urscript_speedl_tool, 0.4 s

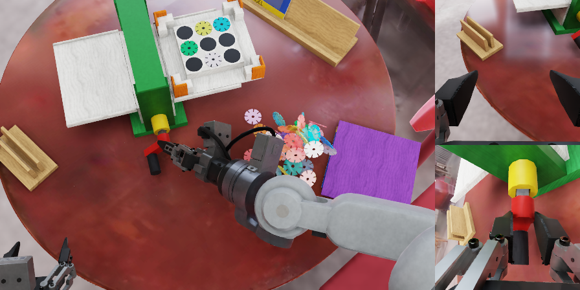R -97 909 405, -68 47 55, 65 74 16, 22. L -274 818 194, -8 53 85, 100 0 9, 74. Camera 971, 0 91 41, 100 0 0

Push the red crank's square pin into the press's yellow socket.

speedl(in_tool([0.013, 0.000, 0.013, 0.00, 0.00, 0.00]), a=5) # right
rq_move(255) # right
speedl(in_tool([0.000, 0.000, 0.000, 0.00, 0.00, 0.00]), a=5) # left
rq_move(64) # left
